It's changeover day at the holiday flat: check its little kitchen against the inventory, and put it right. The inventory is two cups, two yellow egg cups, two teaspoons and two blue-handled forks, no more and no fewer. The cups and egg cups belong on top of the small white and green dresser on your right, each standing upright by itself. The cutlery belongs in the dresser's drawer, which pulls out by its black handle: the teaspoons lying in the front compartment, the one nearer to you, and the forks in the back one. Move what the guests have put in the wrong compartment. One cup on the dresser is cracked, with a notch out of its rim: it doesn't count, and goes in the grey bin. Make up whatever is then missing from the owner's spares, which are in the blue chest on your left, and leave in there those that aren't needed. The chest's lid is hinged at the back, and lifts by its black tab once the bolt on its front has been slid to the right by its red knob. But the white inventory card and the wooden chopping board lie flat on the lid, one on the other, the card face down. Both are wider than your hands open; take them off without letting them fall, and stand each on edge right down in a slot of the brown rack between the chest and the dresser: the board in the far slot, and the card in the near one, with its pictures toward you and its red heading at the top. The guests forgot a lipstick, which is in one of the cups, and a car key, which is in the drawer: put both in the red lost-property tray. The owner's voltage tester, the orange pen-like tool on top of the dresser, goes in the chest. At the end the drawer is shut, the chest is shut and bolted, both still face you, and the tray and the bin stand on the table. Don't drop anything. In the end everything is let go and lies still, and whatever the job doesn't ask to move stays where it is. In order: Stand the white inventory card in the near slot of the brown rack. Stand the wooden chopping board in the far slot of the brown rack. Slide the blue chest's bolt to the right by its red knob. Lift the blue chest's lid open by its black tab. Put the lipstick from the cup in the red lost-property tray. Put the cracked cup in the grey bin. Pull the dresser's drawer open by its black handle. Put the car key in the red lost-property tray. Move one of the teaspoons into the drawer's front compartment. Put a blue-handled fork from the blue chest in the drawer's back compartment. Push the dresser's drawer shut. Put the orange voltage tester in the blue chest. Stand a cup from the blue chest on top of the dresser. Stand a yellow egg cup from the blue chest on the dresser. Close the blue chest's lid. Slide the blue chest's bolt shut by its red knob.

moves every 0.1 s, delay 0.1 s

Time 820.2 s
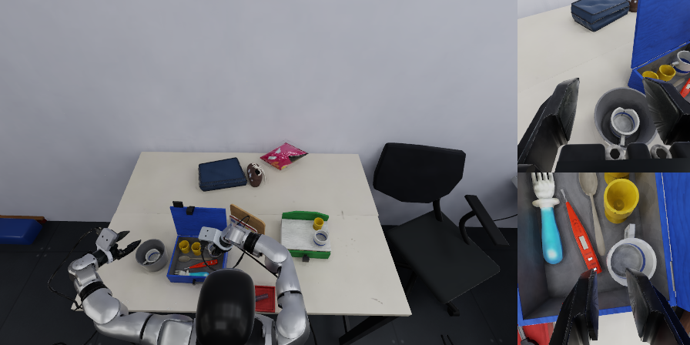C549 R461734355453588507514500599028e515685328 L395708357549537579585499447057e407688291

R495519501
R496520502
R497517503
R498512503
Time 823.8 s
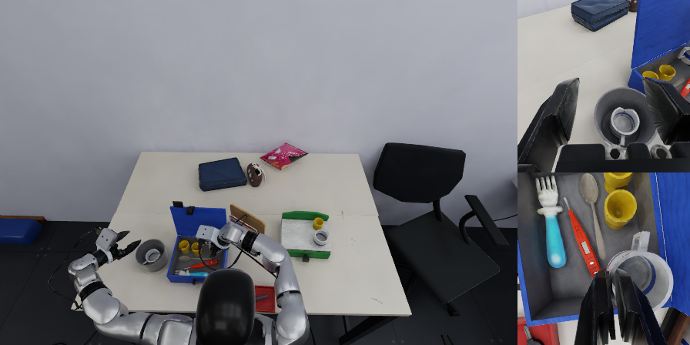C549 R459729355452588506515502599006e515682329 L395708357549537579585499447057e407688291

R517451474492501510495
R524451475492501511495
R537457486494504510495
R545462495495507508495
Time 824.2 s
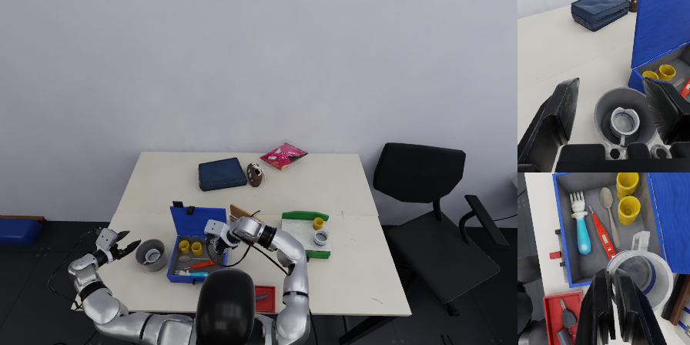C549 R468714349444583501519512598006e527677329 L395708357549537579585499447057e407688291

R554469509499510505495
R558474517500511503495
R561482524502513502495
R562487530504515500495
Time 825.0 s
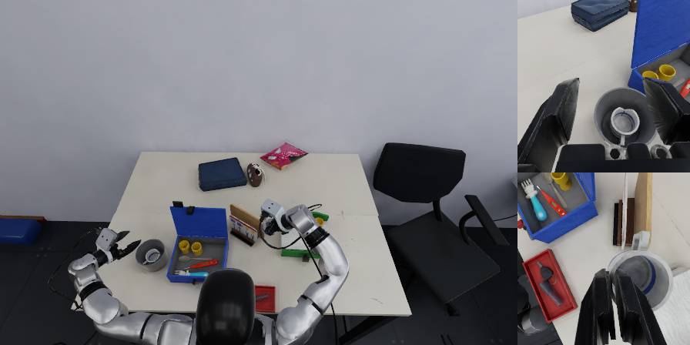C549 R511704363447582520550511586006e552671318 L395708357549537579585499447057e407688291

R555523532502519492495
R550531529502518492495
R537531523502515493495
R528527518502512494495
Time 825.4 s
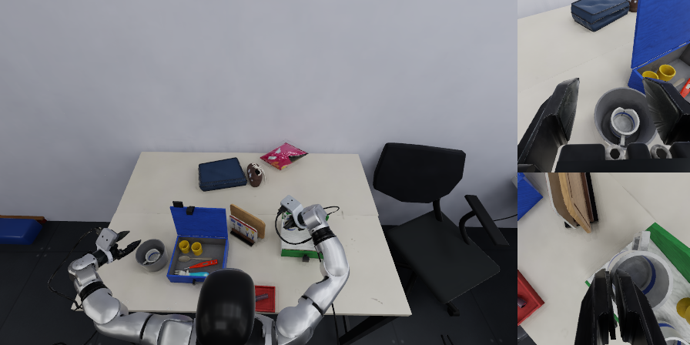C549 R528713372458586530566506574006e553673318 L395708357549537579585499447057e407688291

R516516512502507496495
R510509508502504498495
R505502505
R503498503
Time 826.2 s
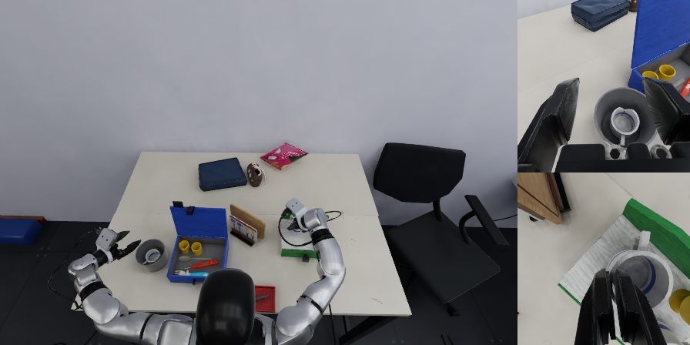C549 R535723376467588534574502567006e552678319 L395708357549537579585499447057e407688291

R501496502
R500496502
R501497502
R500498501
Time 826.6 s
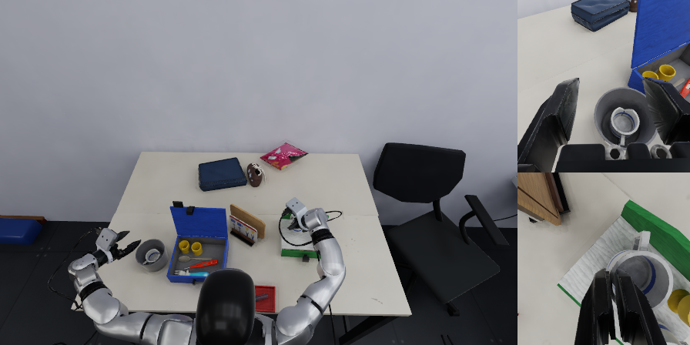C549 R535722377467588534574502567006e552677319 L395708357549537579585499447057e407688291

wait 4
R501502500
R502504499501499500495
R503509499502499499495
R503514499
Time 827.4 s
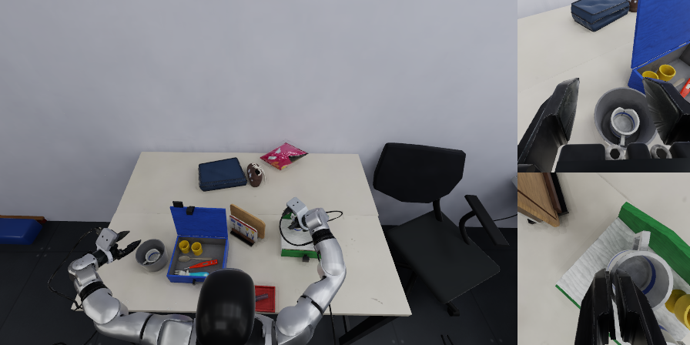C549 R536722377468588536575500567006e552678319 L395708357549537579585499447057e407688291

R499514499
R498512500
R497509499
R496507499
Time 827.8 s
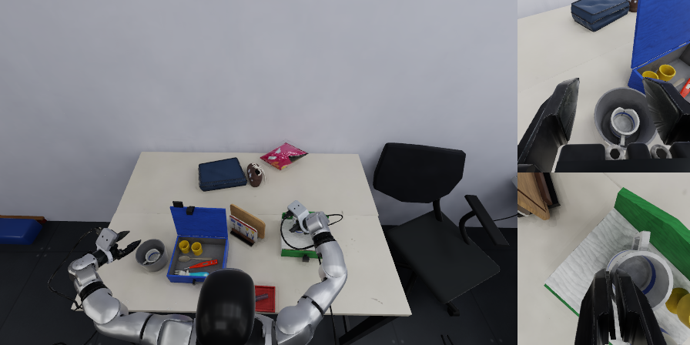C549 R537726377469588537574498567006e553680318 L395708357549537579585499447057e407688291

R497504499
R497503499
R497503499
R497503499
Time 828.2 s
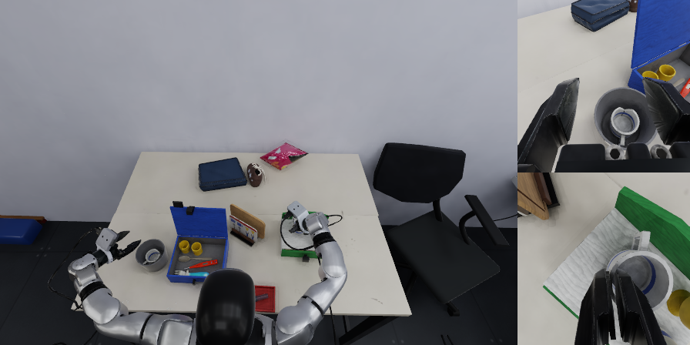C549 R537727377469588537574498567006e553680318 L395708357549537579585499447057e407688291

R497503499500499501514
R498502499500500501512
R499501499500500500508
hold
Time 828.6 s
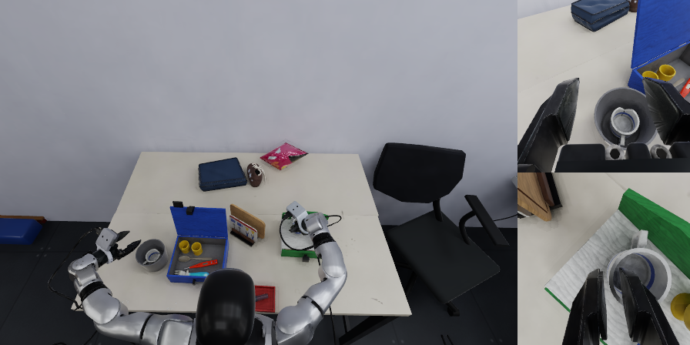C549 R536727377468587537574498567016e553681318 L395708357549537579585499447057e407688291

R501501499
R502501499
R502501499
hold
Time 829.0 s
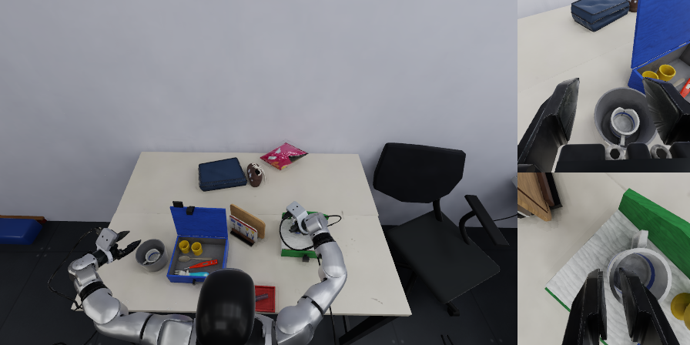C549 R536727377468587537574498567016e553681318 L395708357549537579585499447057e407688291

hold
hold
R501497499
R501494498
R502486496
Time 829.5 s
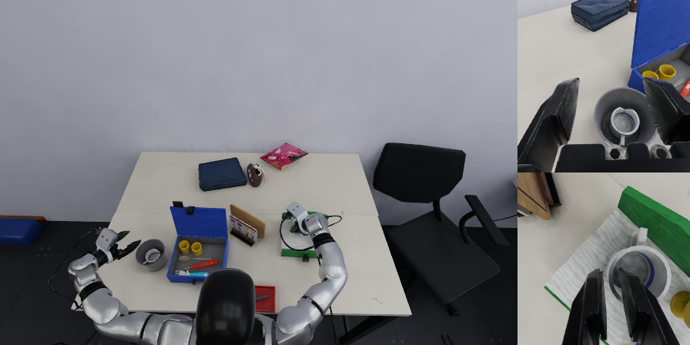C549 R537727377469587537574498567016e554680318 L395708357549537579585499447057e407688291

R501478495501499501500
R493470491505496504500
R484467487508493508500
R465466483515488513528
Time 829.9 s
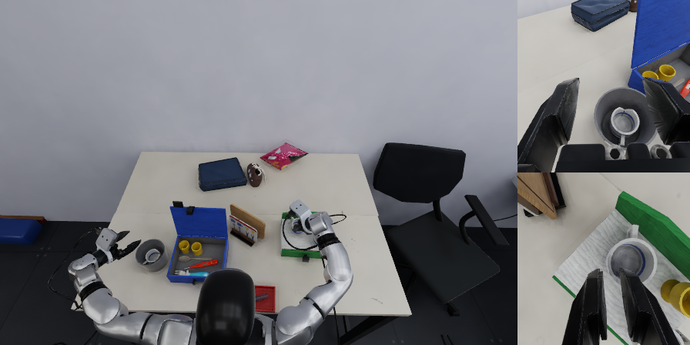C549 R538720374467586539574497568016e557677314 L395708357549537579585499447057e407688291

R452469480520485516528
R434476479523483517516
R424480481525483516500
R420491481522486512500
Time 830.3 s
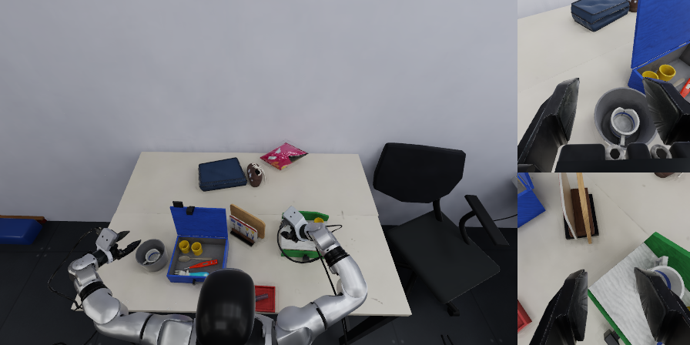C549 R523713367448570549563493577044e563678306 L395708357549537579585499447057e407688291

R422499482519489508500
R423509482513492505500
R428517482509495502500e470538530
R432523483505497499500e460539531
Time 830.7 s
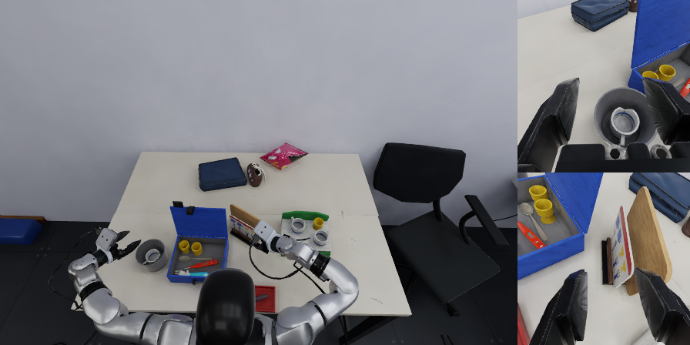C549 R498714361436555554554483582044e561685309 L395708357549537579585499447057e407688291

R435525484504499498500
R438527491500501498500
R438528497497501500500
R442528506493502502500
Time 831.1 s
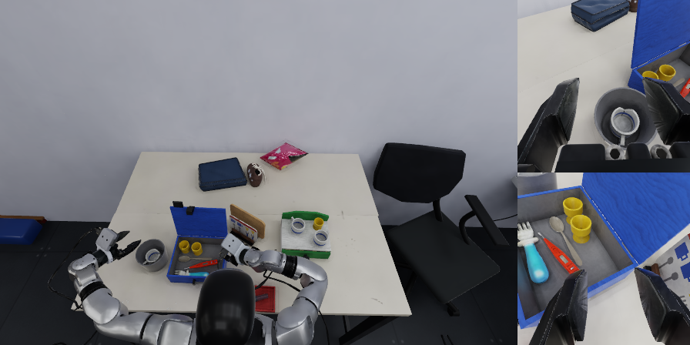C549 R469724354433554551550484585044e542700320 L395708357549537579585499447057e407688291

R444528512491502504500
R454524517491502505500
R463520519492502506500
R477513514495501504500
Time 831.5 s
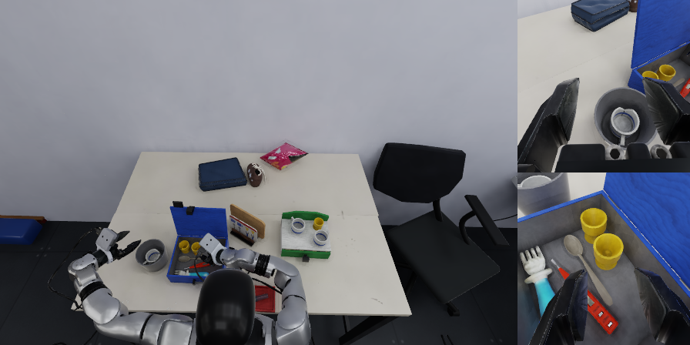C549 R450734357431557545552496585044e523704323 L395708357549537579585499447057e407688291

R486508510498501503500
R492502503
R493498499
R493496497
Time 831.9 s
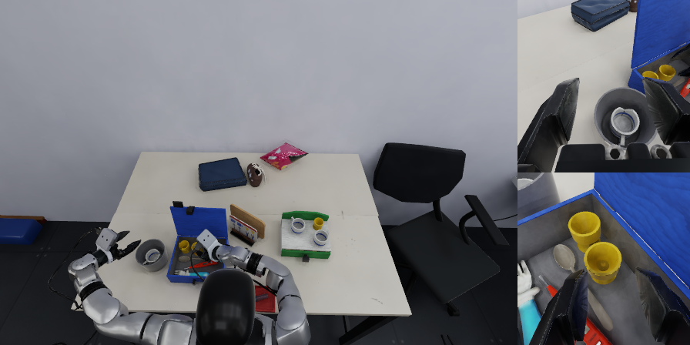C549 R446738361431557545555501583044e518704322 L395708357549537579585499447057e407688291

R494496496
R494496496
R494496496501497501500
R494496496
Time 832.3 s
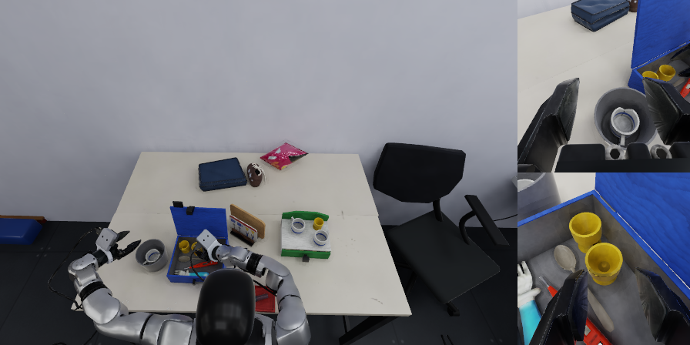C549 R446738361431556545555501584044e517704322 L395708357549537579585499447057e407688291

R497497498
hold
hold
hold
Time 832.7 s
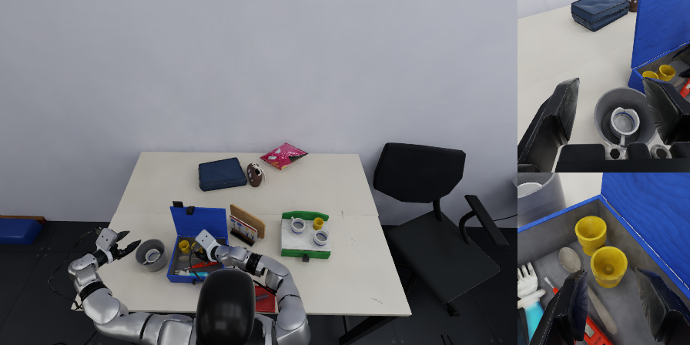C549 R445737360429556544553501585044e517704322 L395708357549537579585499447057e407688291

hold
R498503501
R496505502
R493511505
R491516507501501501500
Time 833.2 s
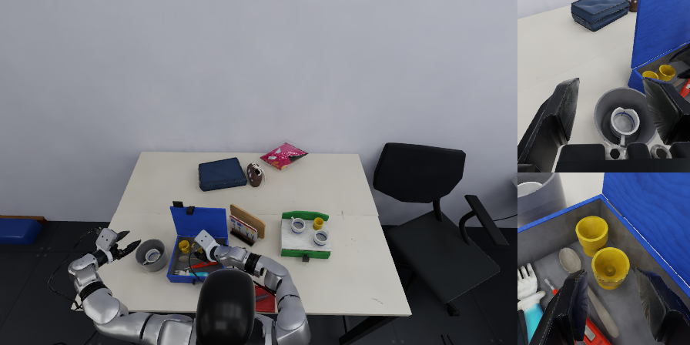C549 R444737360429556544553501585044e516704322 L395708357549537579585499447057e407688291

R491517508
R494515509
R498512506
R500507505
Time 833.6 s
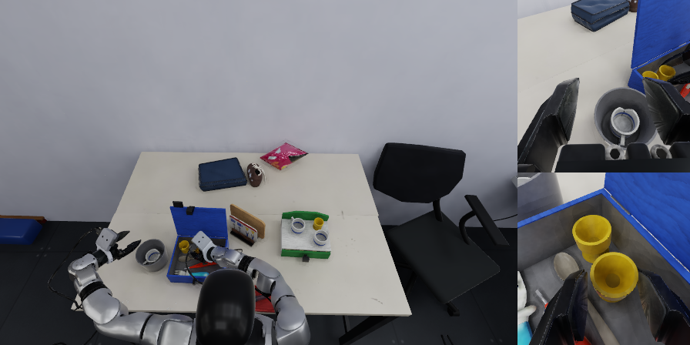C549 R440742362429554544554501584044e510704320 L395708357549537579585499447057e407688291

R501504502
R500502500
R500502499500499499481
R500502499500499499481
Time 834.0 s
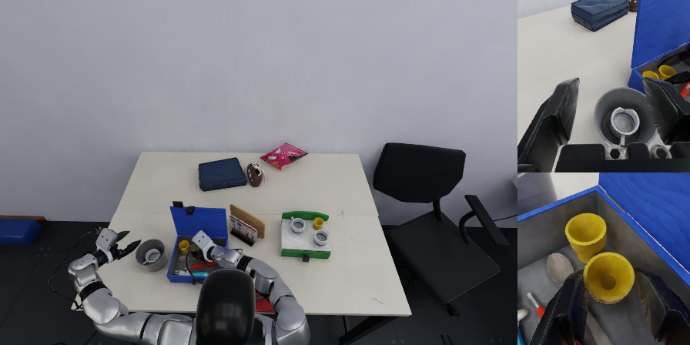C549 R440743363429554545554501584041e509704320 L395708357549537579585499447057e407688291

R500502499500499499489
R500502499500500499488
R500502499499500499488
hold
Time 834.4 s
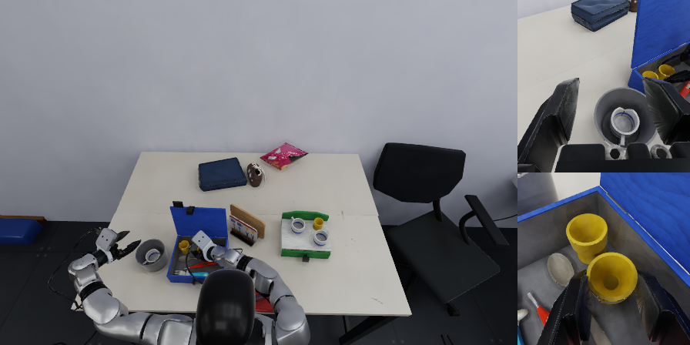C549 R440743363429554545554501584038e508704320 L395708357549537579585499447057e407688291

hold
hold
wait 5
R501498500
R501495500
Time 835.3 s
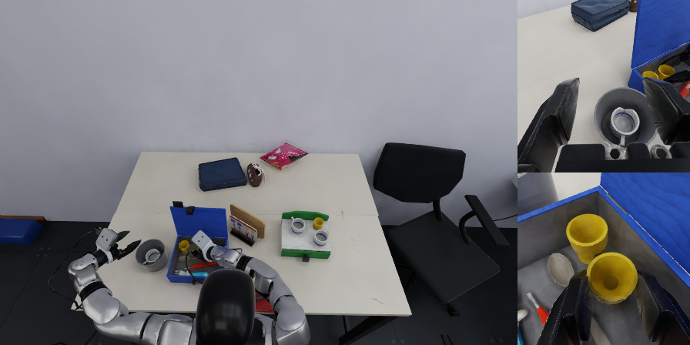C549 R440743364429555545554500584038e508704320 L395708357549537579585499447057e407688291

R502487497500500501490
R503479497500501502490
R509466490500504506490
R515460482499506507490
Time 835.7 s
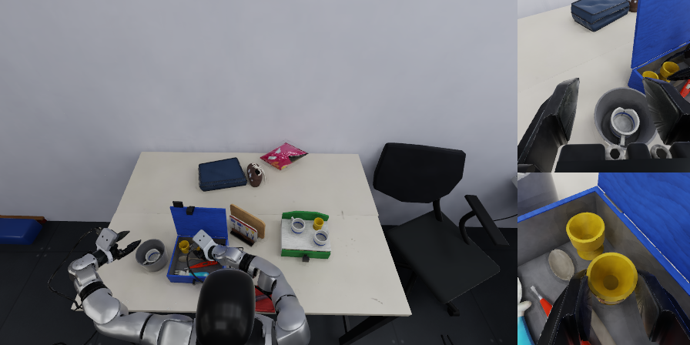C549 R443741363431557545554500584038e513704321 L395708357549537579585499447057e407688291

R530456476498506509490
R540456473498505509490
R552458477499503508490
R557460481501500507490
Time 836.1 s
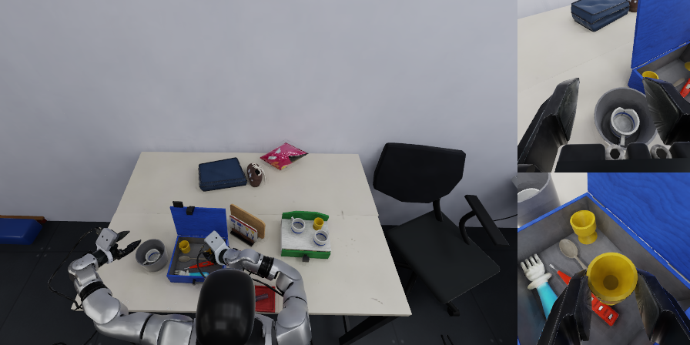C549 R456730356433555549561506579038e529706320 L395708357549537579585499447057e407688291

R565465490502498504490
R567468495502496503490
R567471499502495502490
R567473503503496502490
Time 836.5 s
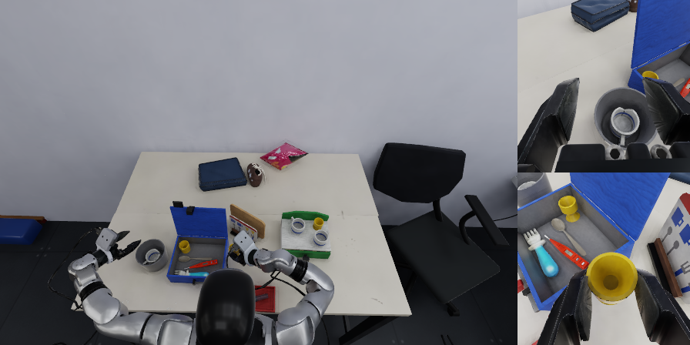C549 R482722352432556548561505579038e551701313 L395708357549537579585499447057e407688291

R568477508504499501490e539473460
R570477514506501501490e530474460
R570481523507508500490
R572485530508515499490
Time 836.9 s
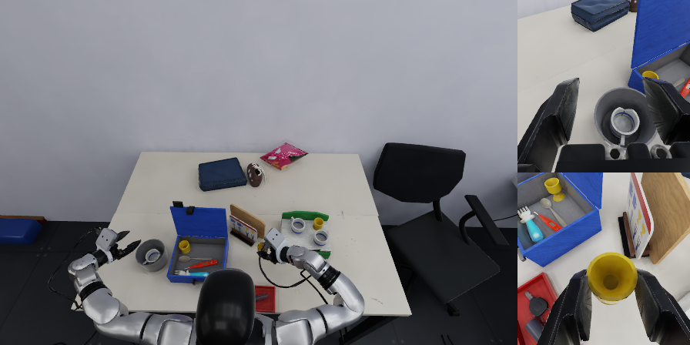C549 R508719353433559546560507579038e565692300 L395708357549537579585499447057e407688291

R566494533507522500490
R564500536507527500490
R552503533507526500490
R543504530506525500490
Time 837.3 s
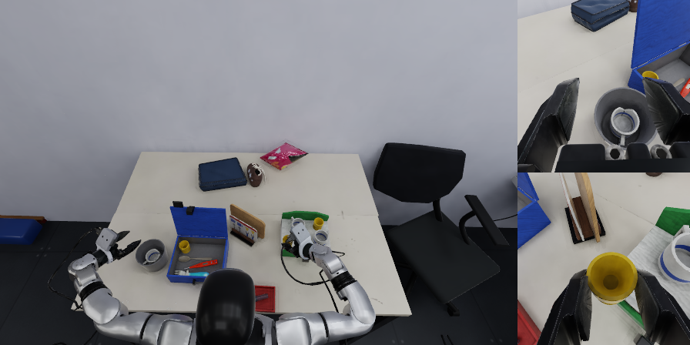C549 R530722362448558562578504562038e568689293 L395708357549537579585499447057e407688291

R527503520505517500490
R518500513504511499490
R511496508504505499490
R507494506504503499490
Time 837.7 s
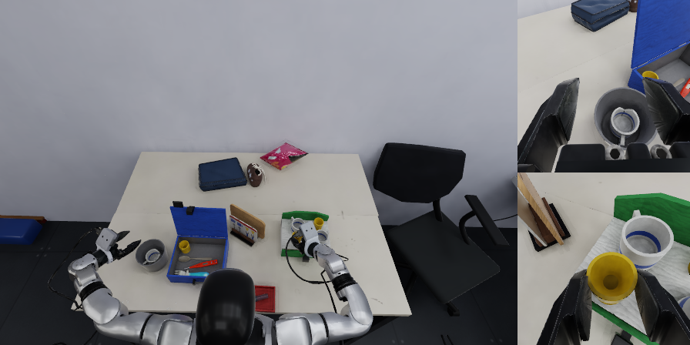C549 R538725367459557571588503547038e568692293 L395708357549537579585499447057e407688291

R505493505504502500490
R504492505504501500490
R504492504504501500490
R505492505504501499490
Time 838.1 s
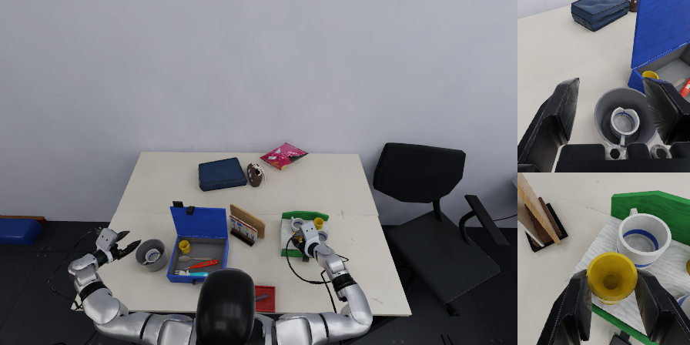C549 R538726367461557572589503546038e568692293 L395708357549537579585499447057e407688291

R504492504503501499490
R503494503
R502496502
R501498501
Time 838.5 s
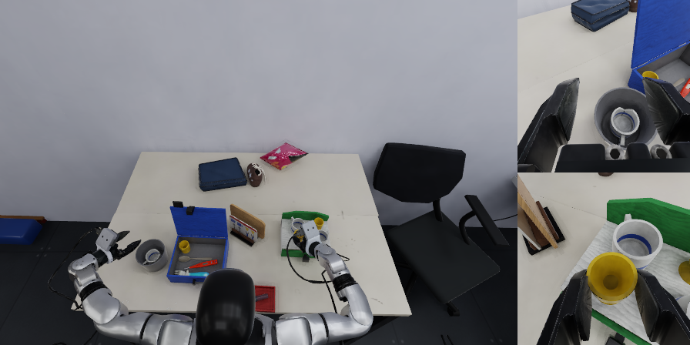C549 R539724368462556574589501546038e568692293 L395708357549537579585499447057e407688291

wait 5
R500502500
R500504499500500501490
R500510499
R500516498
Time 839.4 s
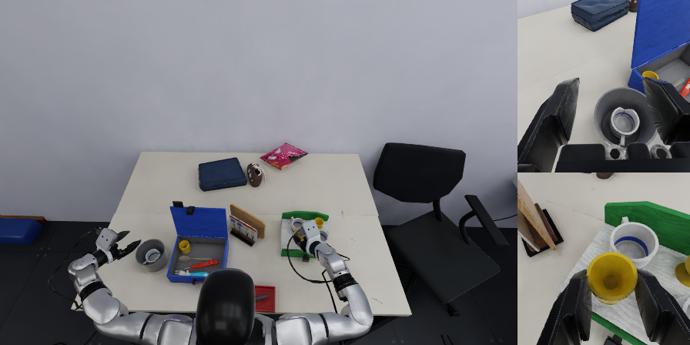C549 R540724369462555574589501545038e568692292 L395708357549537579585499447057e407688291

R499517498
R499516498
R499512498
R499509498
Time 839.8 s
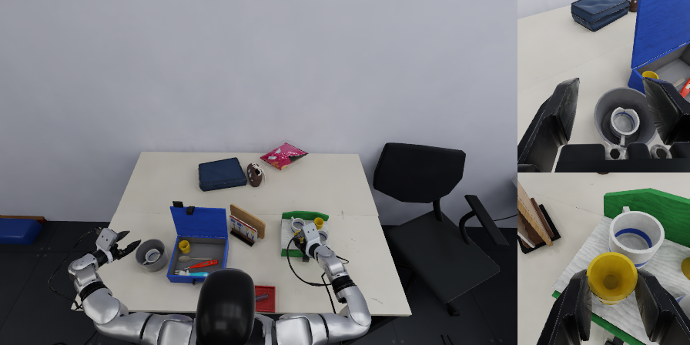C549 R540728369462554575589501545038e567694292 L395708357549537579585499447057e407688291

R498507498
R498506498
R498505498
R498504498
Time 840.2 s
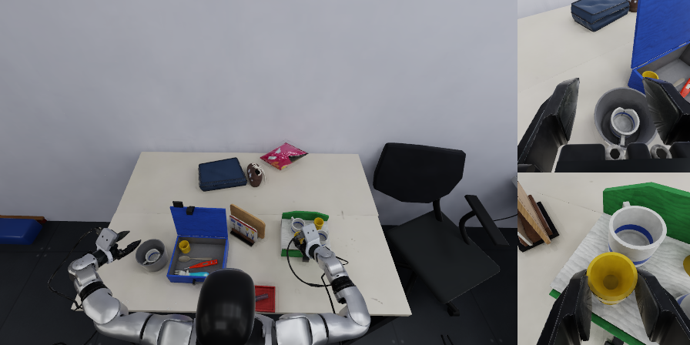C549 R540729369462555575589501545038e567695292 L395708357549537579585499447057e407688291

R498504498499499501514
R498503498499499501512
R499502498500500501508
R500502498
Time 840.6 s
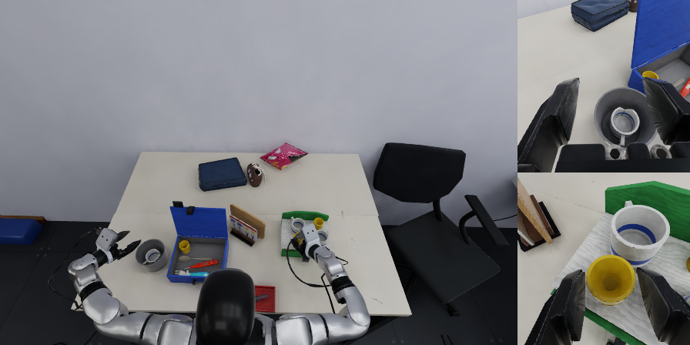C549 R540730368461555574589502545048e567695292 L395708357549537579585499447057e407688291

hold
R499498501
hold
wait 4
R501497497 L505504500502499498467
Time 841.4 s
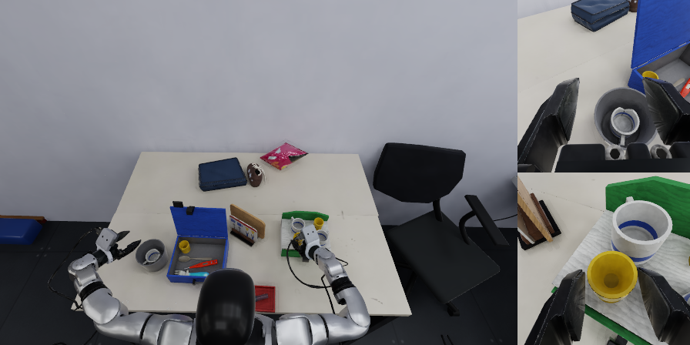C549 R540730368461555574589502545048e567695292 L395708357549537579585499447057e407688291

R503495494 L509507501504499497467
R506488488 L523510499509499494481
R508480485500499500500 L532509499513499492500
R500465494503497501460 L547513489513500491500
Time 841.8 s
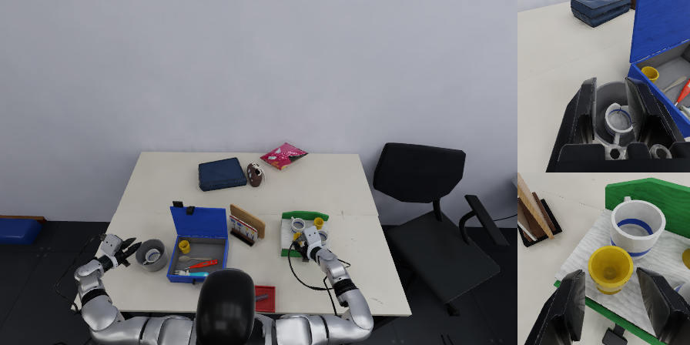C549 R542728365462555574589501545048e568693290 L398716355548535580586497450025e406689285

R492453506505496502460 L556507486516501492500
R478453520506494505466 L564507474511503495500
R469458527505492507486 L566501469508504498500
R457477530502488510500 L567503461504506501500
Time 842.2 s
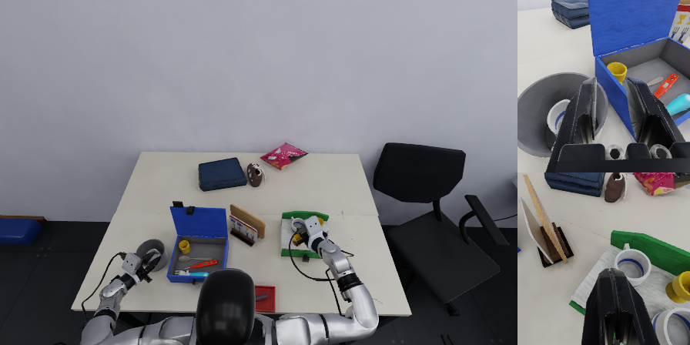C549 R536710370454546576586499552000e568687293 L415724345549526583587494450025e406687274

R451495529499486511500 L568502460504506501500
R443505526499484510500 L564506459504502501500
R440507522501483508500 L561511456504498501500
R436506515503481505500 L552521457505491500500
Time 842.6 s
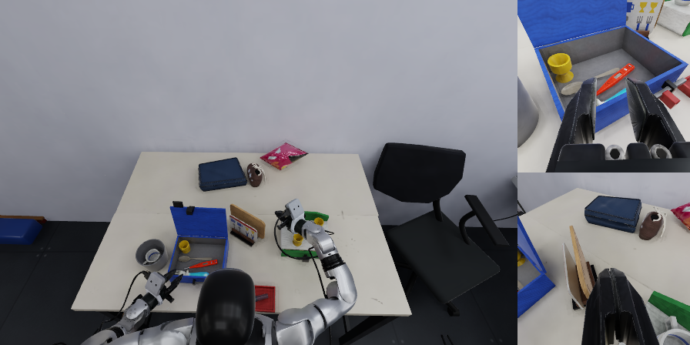C549 R515703380433533567573510568000e560693309 L436727331550525583586497449025e407684266

R434503511505481503500 L547529460505487499500
R433500505506481499500 L537530470506486498500
R433499500508481496500 L529530476506487498500
R441501501507485495500 L519523484503492499500
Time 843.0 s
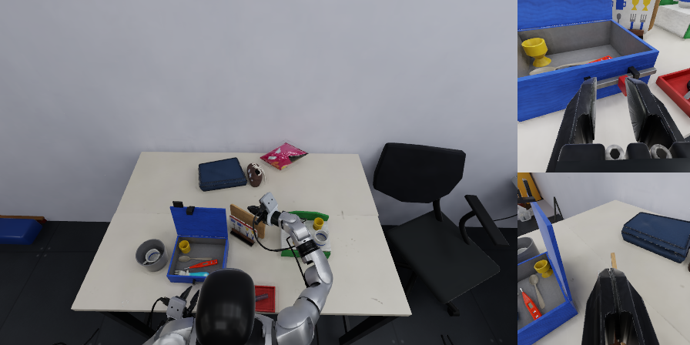C549 R489702384417525550553509584000e546695320 L449736321533516593594500466025e416699252

R449505504506488495500 L515514490502496499500
R462507506503494496500 L510505493
R472508507502498497500 L508502495
R483504497 L507500495
